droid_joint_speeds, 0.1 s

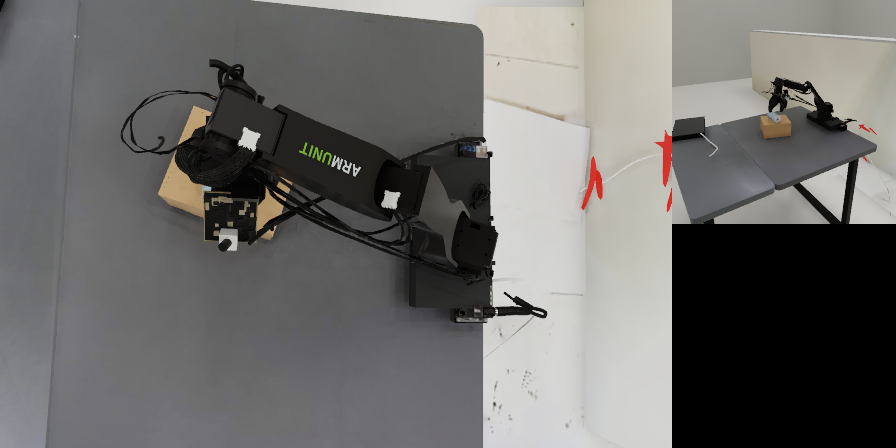R joints 15 37 -54 107 -75, 172 -43 93, 2 1 -100, 100 1 2, 36. Camera 140 31 416, -14 -11 -98, -99 -3 15

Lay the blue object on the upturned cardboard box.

[0.00, -0.85, 1.06, -0.48, 0.00, 0.53]
